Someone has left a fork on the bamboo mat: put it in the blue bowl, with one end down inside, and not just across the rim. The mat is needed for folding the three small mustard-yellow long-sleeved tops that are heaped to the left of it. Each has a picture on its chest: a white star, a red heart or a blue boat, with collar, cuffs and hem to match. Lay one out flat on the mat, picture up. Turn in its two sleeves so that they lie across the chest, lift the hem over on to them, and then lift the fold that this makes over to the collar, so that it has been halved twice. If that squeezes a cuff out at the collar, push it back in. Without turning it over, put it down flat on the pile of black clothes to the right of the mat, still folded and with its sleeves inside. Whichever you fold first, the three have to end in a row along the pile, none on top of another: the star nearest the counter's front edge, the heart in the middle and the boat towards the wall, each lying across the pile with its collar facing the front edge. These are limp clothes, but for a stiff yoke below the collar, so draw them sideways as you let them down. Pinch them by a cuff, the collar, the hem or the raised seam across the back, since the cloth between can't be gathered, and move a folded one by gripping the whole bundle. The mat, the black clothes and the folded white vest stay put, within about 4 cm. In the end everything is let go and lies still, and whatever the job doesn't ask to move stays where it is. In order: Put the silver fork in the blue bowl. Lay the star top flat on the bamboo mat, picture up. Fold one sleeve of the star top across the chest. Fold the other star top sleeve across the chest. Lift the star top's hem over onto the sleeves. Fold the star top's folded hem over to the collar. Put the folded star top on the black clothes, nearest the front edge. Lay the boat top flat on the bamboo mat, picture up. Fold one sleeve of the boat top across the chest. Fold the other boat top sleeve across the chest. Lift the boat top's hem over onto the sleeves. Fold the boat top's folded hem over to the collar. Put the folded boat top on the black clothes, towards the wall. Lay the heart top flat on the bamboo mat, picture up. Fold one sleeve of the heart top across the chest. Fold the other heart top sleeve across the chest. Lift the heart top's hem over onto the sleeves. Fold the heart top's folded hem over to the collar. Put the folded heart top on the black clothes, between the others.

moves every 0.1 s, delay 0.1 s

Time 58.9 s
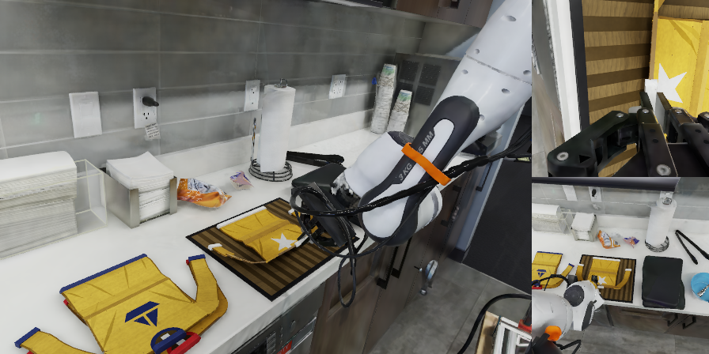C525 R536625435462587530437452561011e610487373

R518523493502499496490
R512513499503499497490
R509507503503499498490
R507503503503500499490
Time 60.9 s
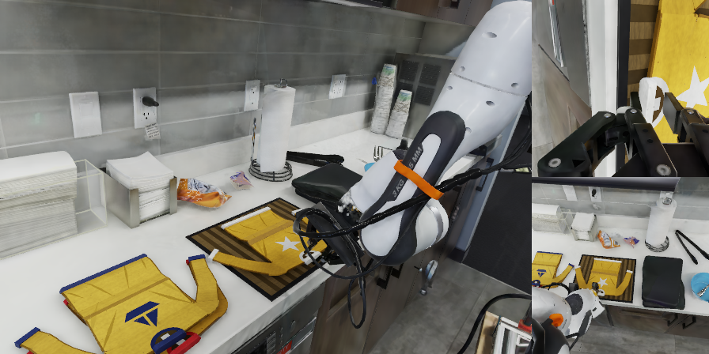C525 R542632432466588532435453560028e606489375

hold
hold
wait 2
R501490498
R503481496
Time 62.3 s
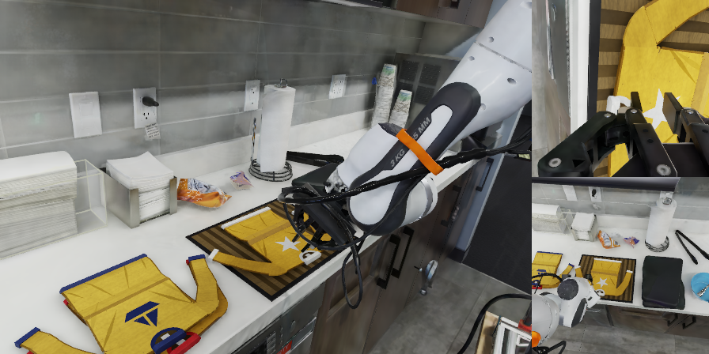C525 R531622429466591523428459556028e611485367

R430510505491485490500
R430514506492484488500
R430514509493483486500
R430514510494483484500
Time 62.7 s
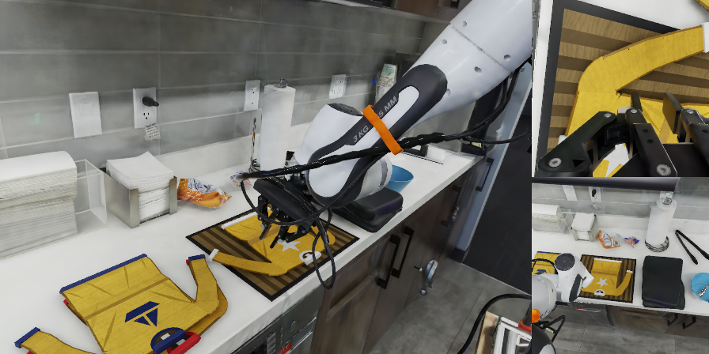C525 R512621427471595510418469548028e604488371

R431513511495482481500
R433513513496481479500
R443514515498483479495
R452515517500486481495
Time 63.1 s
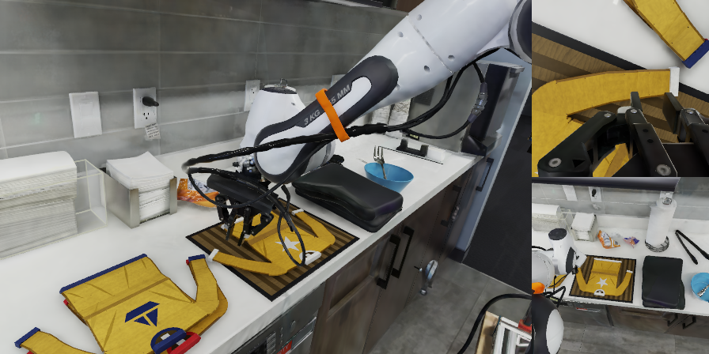C525 R493621425486599500406486532027e592496376

R469516518501491486500
R483514518501495491500
R494512518502498494500
R501508517502499495500
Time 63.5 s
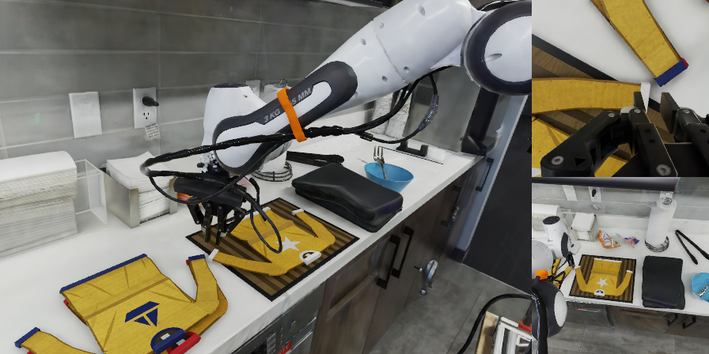C525 R483623426496600498403497523022e582504379

R503505515502500496500
R503504513502500496500
R502504510501500497500
R501505507
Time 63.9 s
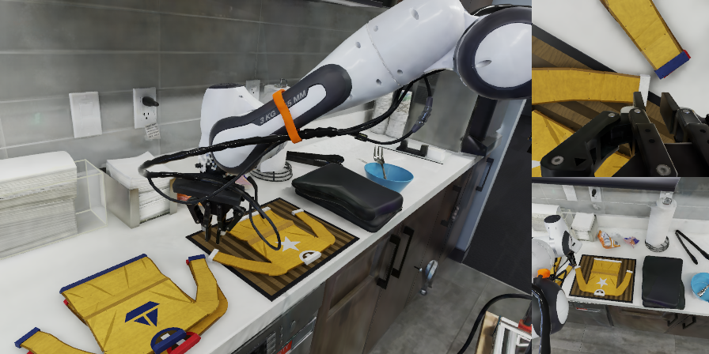C525 R483624428499600499402499522022e581506380

R500504503
R500502502
hold
hold
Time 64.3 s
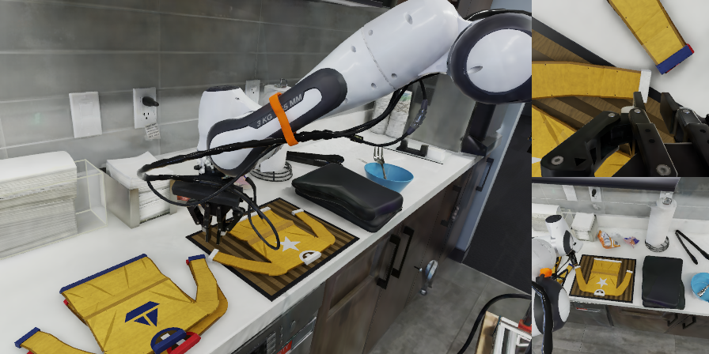C525 R483625430500600499402501521022e579508381

R501498498
R501498497
R501499497
R501499498
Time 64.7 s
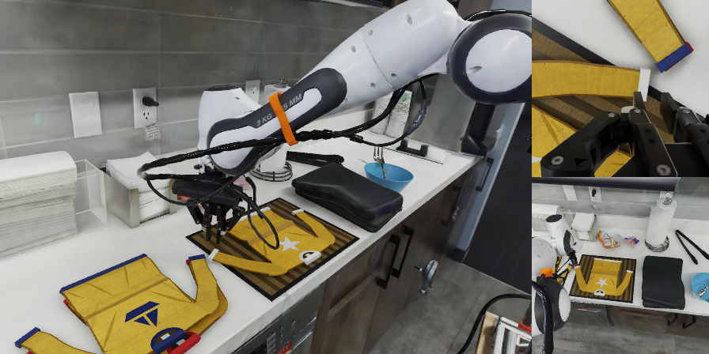C525 R483625430500600499402500522022e579508381

R501499498
R502499499
R502499499
R501509499501501500500
R500519499501503500500
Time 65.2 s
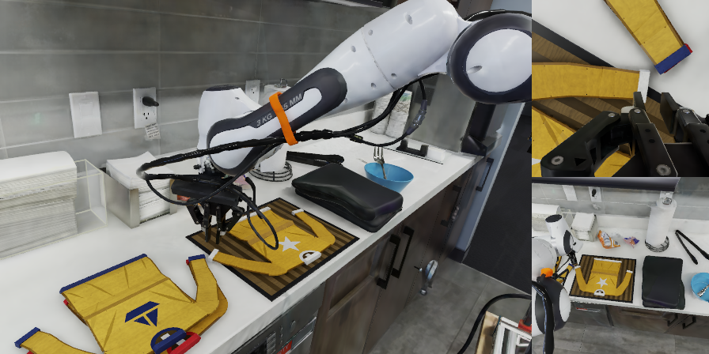C525 R483625430500600499403500522022e579508381

R499525499
R497529500
R495529501
R494528501
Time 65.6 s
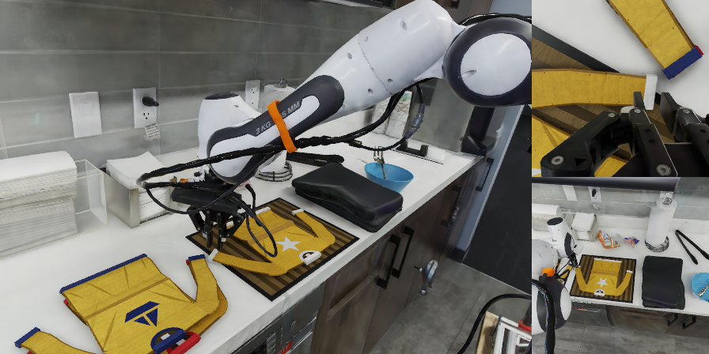C525 R484630429502600499403502525022e578509382

R494520501
R494513502
R494507502
R494506502
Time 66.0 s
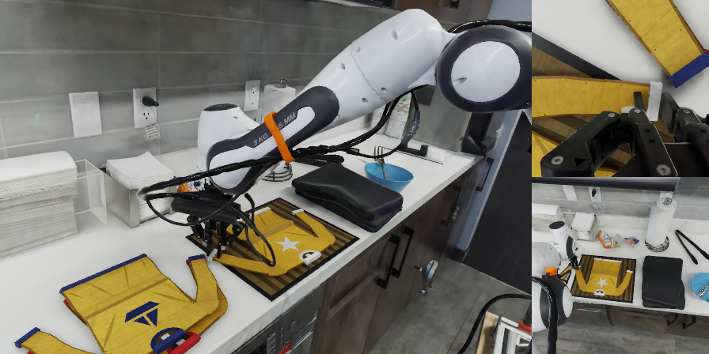C525 R484635429502600498403502525022e577511382

R494506502
R494506502
R495506502501500502478
R496506501501500501478
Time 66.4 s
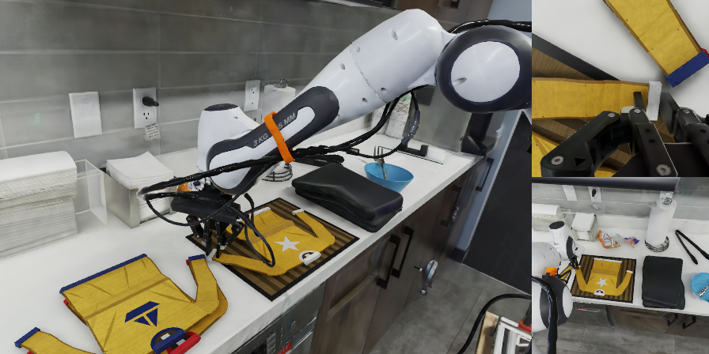C525 R484635429501600499403501525021e577511382

R497506501501500501481
R500507500500500500490
R501507500500500500490
R501507500500500500490
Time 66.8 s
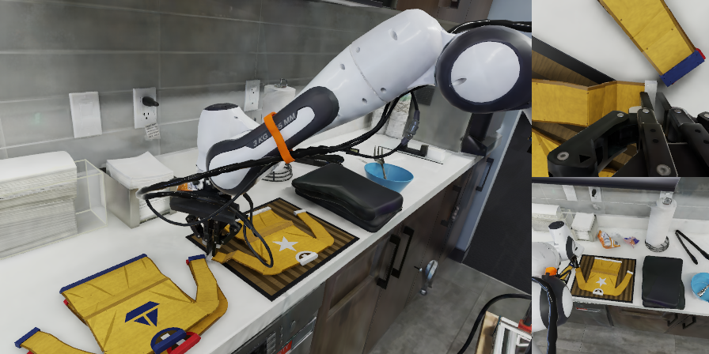C525 R483634430500600500403500525010e577511382

R501507500
R501507500
R501507500
R501507500
R501507500
R501507500
R501507500
R501507500
R501507500
R501507500
R501507500
R501507500
R501507500
R501507500
R501507500
R501507500
R501507500
R505499498500498500490
R510491496500495500490
R520475492500490500490
R530459487500486499490
R542445484500481499490
R551435482499478500490
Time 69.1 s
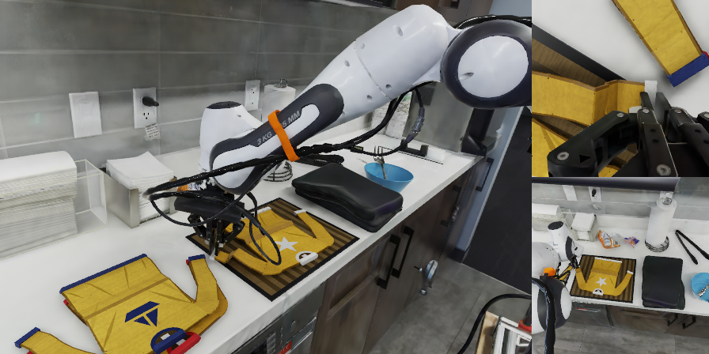C525 R485632429500600500402500518011e579508381

R561435480499473499490
R570439479498469499490
R575447481499466498490
R577454484499465498490
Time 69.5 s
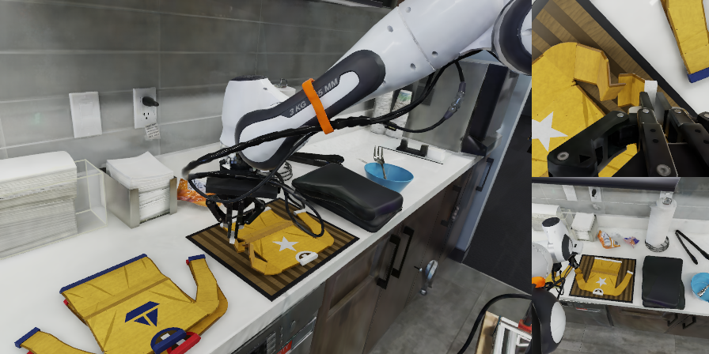C525 R496617426499600501400499493011e591496376

R577466494498464498490
R576476503498464499490
R572489515498464499490
R568499522497464500490
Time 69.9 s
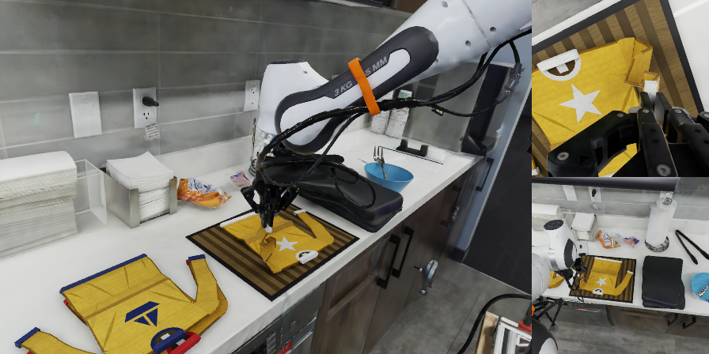C525 R515609427501600502408502460011e605488371

R559510528497468501490
R552519531498472502490
R543528532498479502490
R535535531498483502490
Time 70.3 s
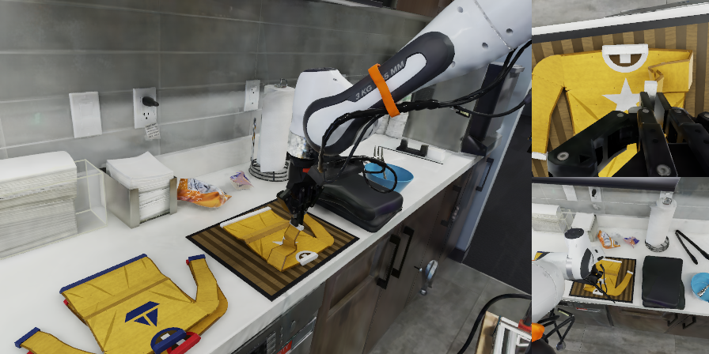C525 R532614437502600501424502435010e610486372

R525538526498488502490
R519540523498491502491
R513535517498494502491
R509530512498496502491
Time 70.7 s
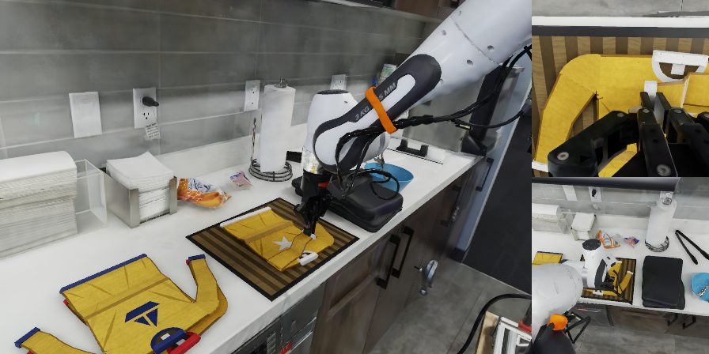C525 R541626446502600501432502427010e607489378

R504517507498497502491
R501506504498498502491
R499497503498498502518
R499497502498498502518
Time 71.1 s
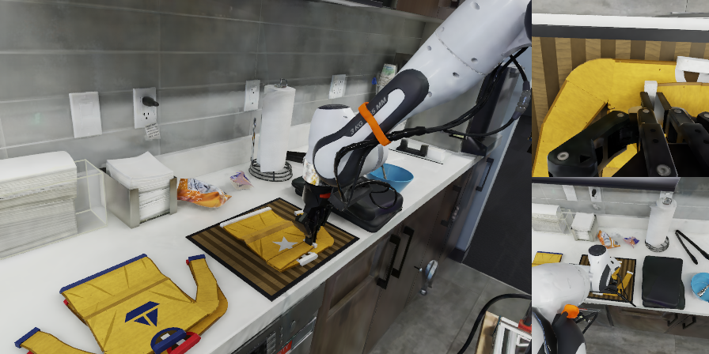C525 R543632448502600501433502426010e605492382

R499497502498498502517
R499496502499499502508
R499496503
R499496502
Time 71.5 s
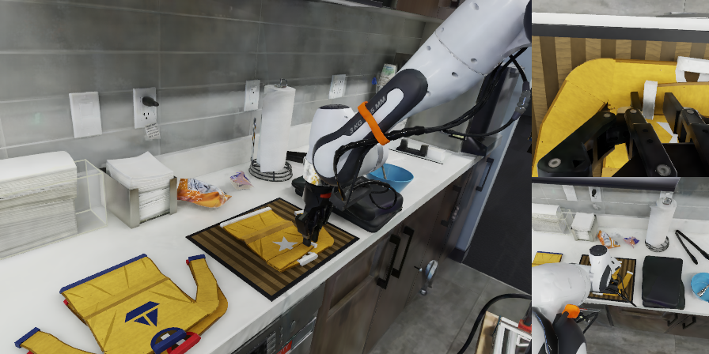C525 R543632448501600500434501425028e605492382

R499497500
R500498499
R500498498
R500498498
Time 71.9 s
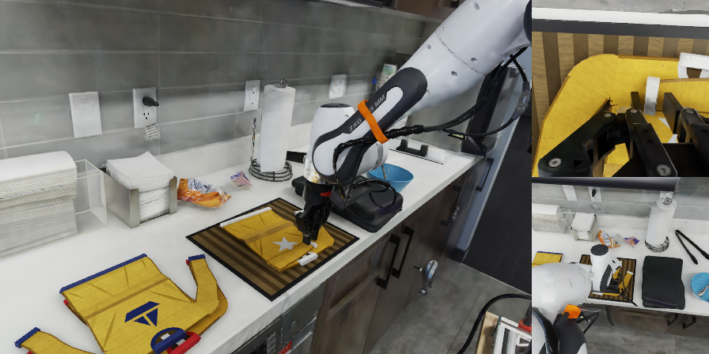C525 R542632449501600500434500425027e605492382

R500498498
R500489498
R501479499
R501471502499498500500
R502467505499496500500
R502474516499484499500
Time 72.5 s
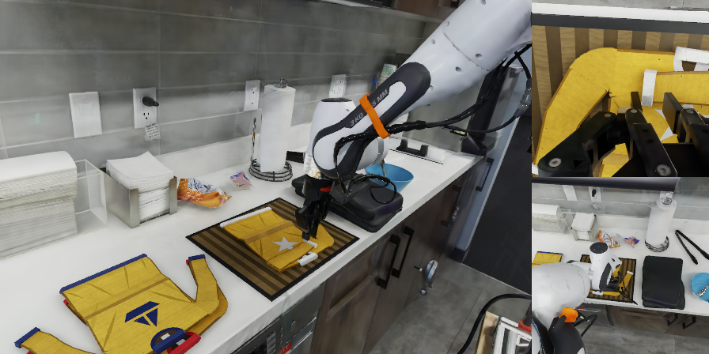C525 R541628450500600500435500424027e606491381

R502483525499473499500
R500494539499461499500
R498502549499454498500
R496508557499449498500
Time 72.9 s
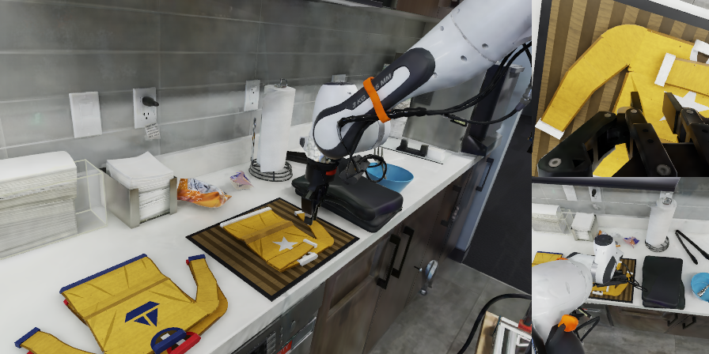C525 R542621457499600501459500409027e608490381

R493513562499447497500
R492514564499445497500
R492514565499445497500
R493513561499449497495
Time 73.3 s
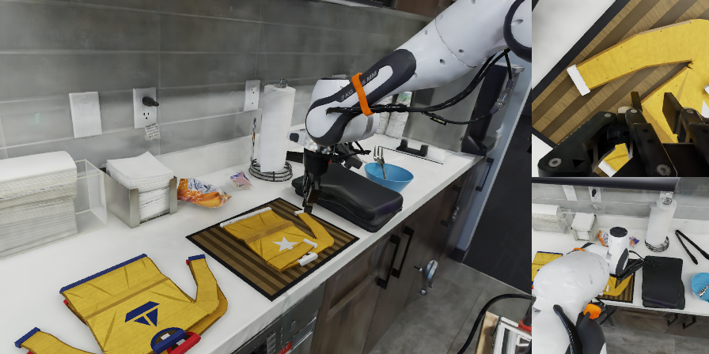C525 R541621473498600500511501401027e606496391

R493512556500454497495
R494511544500465497500
R495509533500474497500
R497507520500485497500
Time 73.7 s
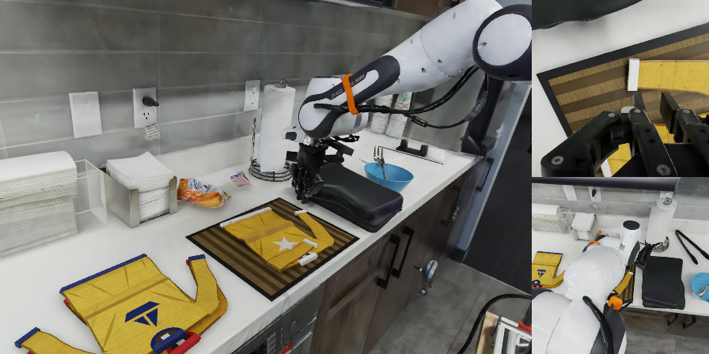C525 R539623487498600500552501415022e604503401

R498506512500491497500
R500504507500496497500
R501504505501497497500
R502504504501498497500
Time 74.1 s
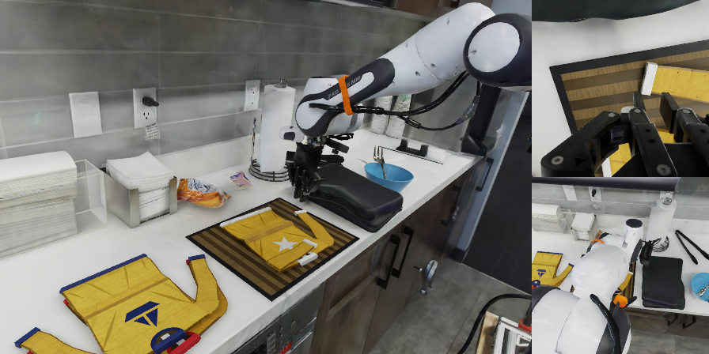C525 R538624490497600499560501420022e604506404

R503504504501499496500
R502504503500499497500
R501503502
R500502502
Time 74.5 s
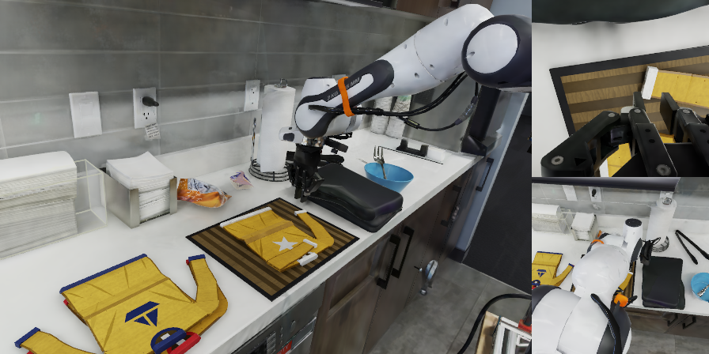C525 R538624491500600500562500421022e603507404

hold
hold
hold
hold
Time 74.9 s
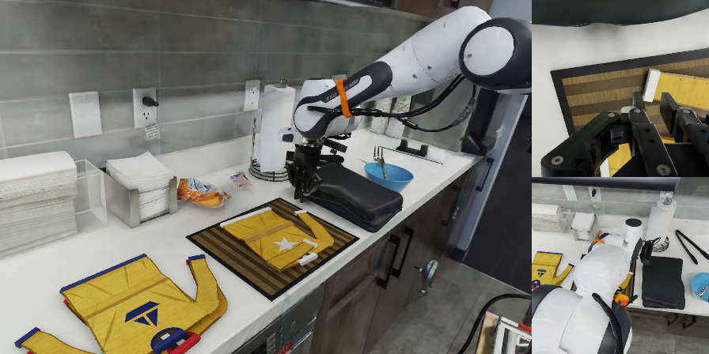C525 R538625491501600500562499421022e603508405

hold
hold
hold
hold
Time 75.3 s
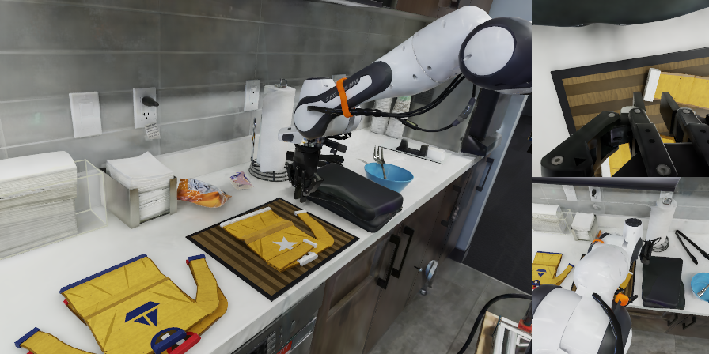C525 R538625491501600500561499421022e603508405

hold
R502506498500506500500
R504512498500511500500
R504518498500514500500
R505523498500515500500
R504524500501511501500
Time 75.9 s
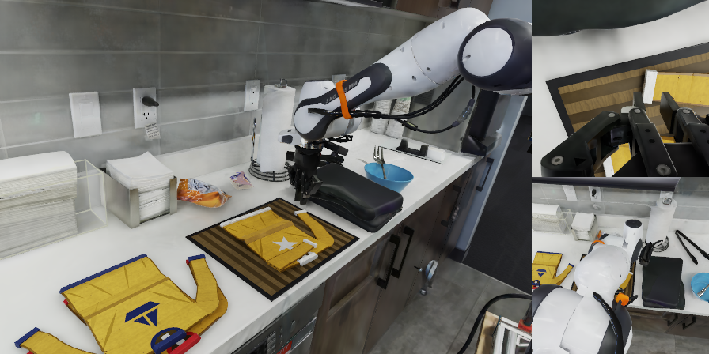C525 R539627490501600499553498415022e603508405

R502523501502506501500
R500521501502503501500
R499519501
R499514501
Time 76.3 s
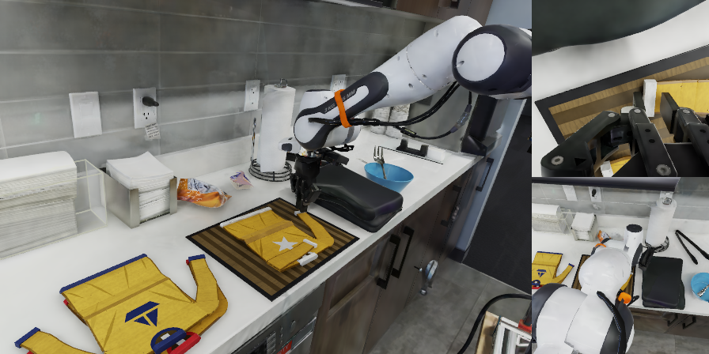C525 R540633490502600498547497412022e602510407

R499509502
R499505502
R499505502
R499505502
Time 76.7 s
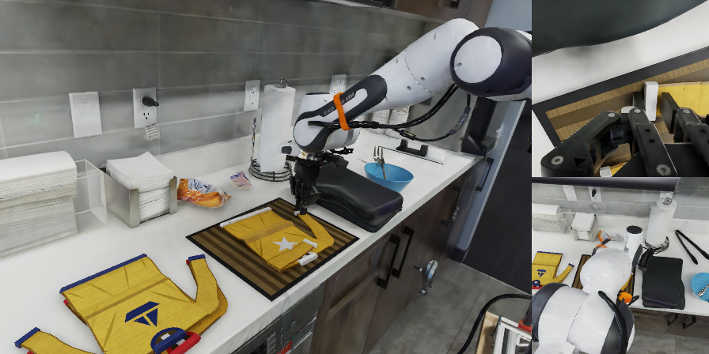C525 R540635490501600498547497412022e602511408

R499505502
R499505501502500501478
R500505501502500501478
R500505500501500501481
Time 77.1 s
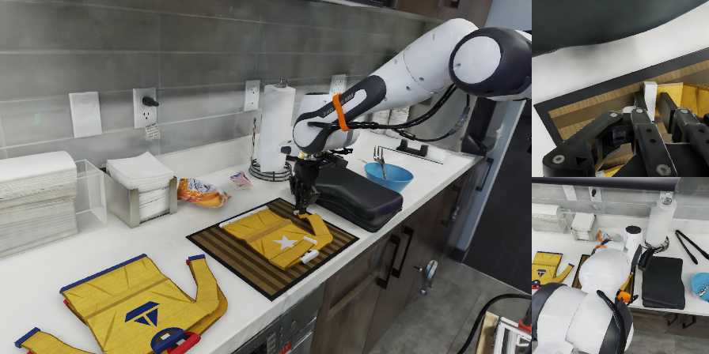C525 R540634491501600499547499412015e601511407

R501506498500500501490
R501506497499500501490
R501506497499500501490
R501506497
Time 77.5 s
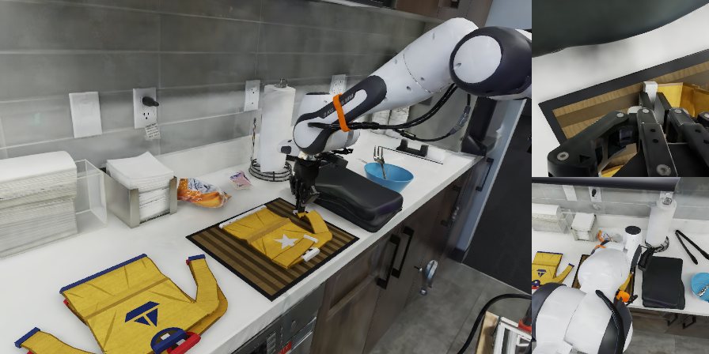C525 R539634491501600501547500412011e601511407

R501506497
R501506497
R501506497
R501506497
R501506497
R501506497
R501506497
R501506497
R501506497
R501506497
R501506497
R501506497
R501506497
R501506497
R501506497
R501506497
R504498493499503500490
R507491488499506500490
R512475479498512500490
R518459470498516500490
R521446460498521501490
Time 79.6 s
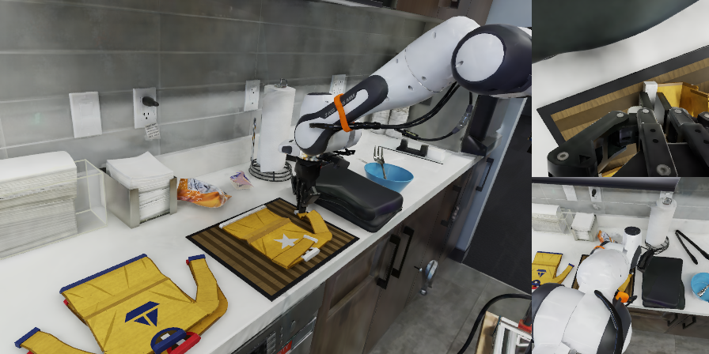C525 R541633490501600501541501409011e602509405

R524437452498524501490
R526438442498530500490
R528442435498534500490
R526450429497537500490
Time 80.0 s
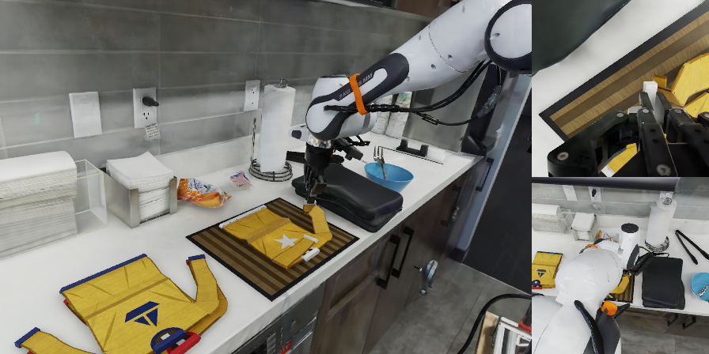C525 R545620482500600502516502401011e607498395

R524456427497539500490
R513467427497540500490
R503476428497540500490
R488489431497541500490
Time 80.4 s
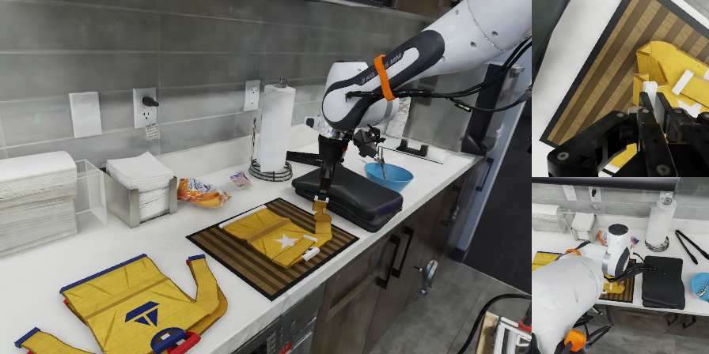C525 R549609465500600502476502403011e613488380

R476499434497541500490
R467510441498537500490
R463518447498534501490
R462528456499526500490
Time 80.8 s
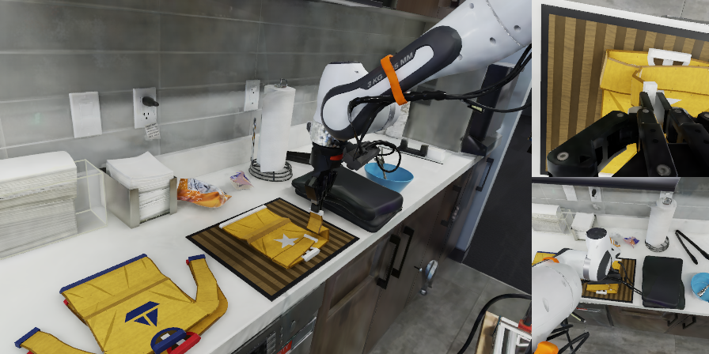C525 R541610448500600501440501420011e614486373

R463536464499520500490
R467541474499514499490
R471543481499510499490
R478538487499506498490
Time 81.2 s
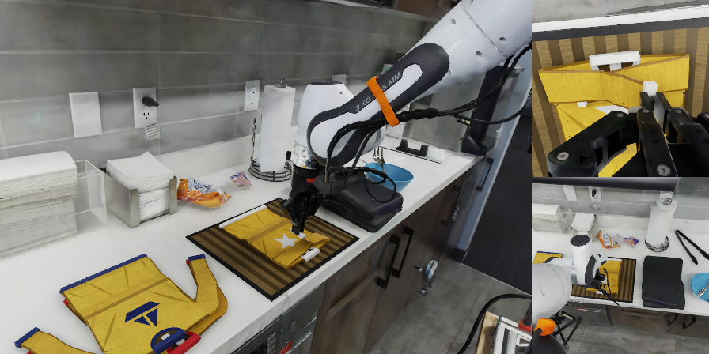C525 R531620436499600500424499435011e609488374

R482532491499502498490
R487519497
R490508500
R493500502500500499517
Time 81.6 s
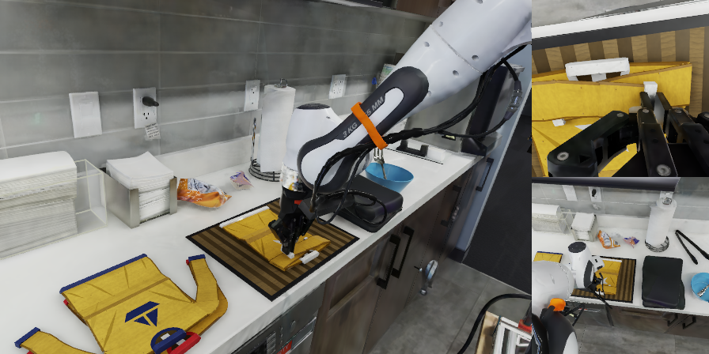C525 R527631433499600499422499438011e603491379

R495496502500500499517
R496497501500499499517
R497497501500499499508
R497497500
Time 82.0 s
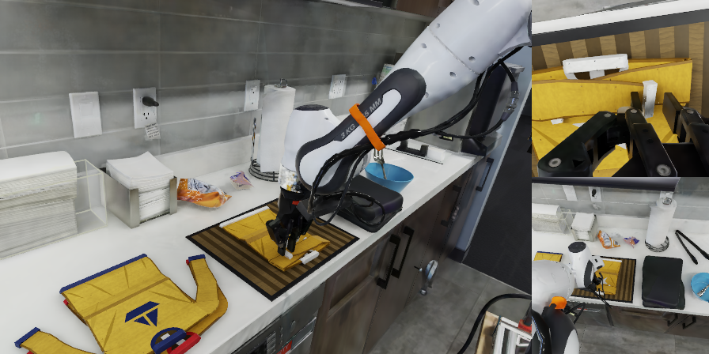C525 R526631433499600500422499438028e602492379

R499498500
hold
R502500500
R503500501
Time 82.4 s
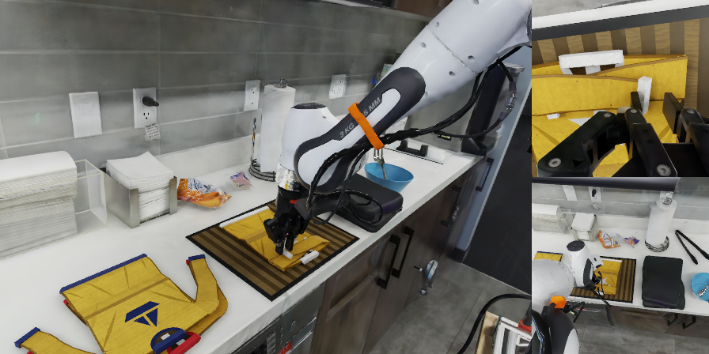C525 R525630433499600500422500437028e602492379

R502500500
hold
R501489499
R500478499
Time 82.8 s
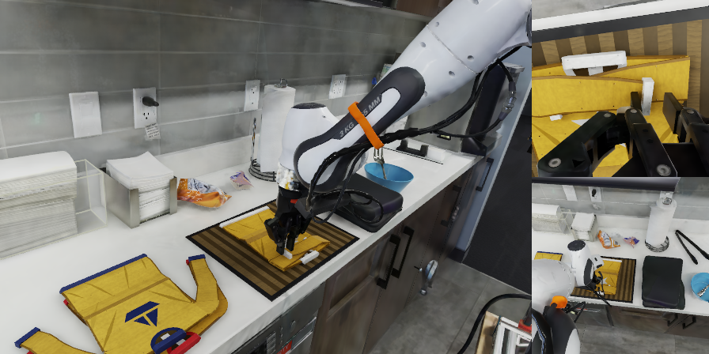C525 R525630433500600500422500438028e602492380

R498471504500503500500
R497466507500506500500
R490473518500519500500
R484482527500532501500
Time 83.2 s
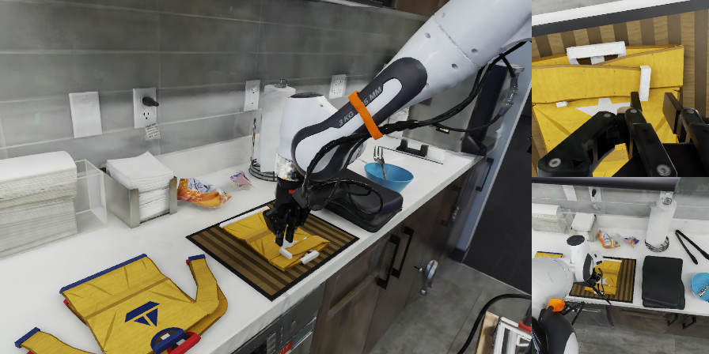C525 R524624435501600500420501441028e603491379

R476493539500544501500
R470502549499551501500
R464509554499555500500
R459512556498557500500
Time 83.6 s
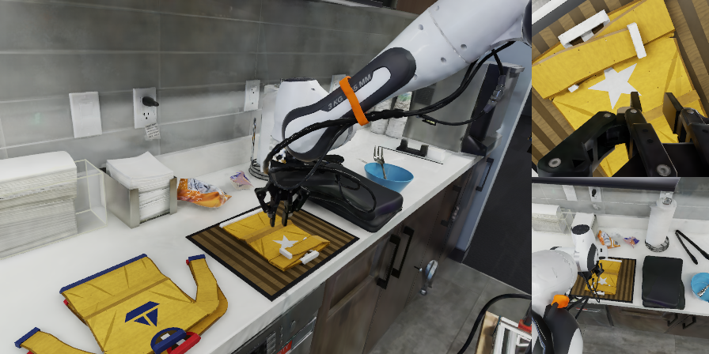C525 R520620447500600501402500480028e600494382

R455513556498558501495
R453512555499559501495
R455510551499554501500
R457508547499549501500
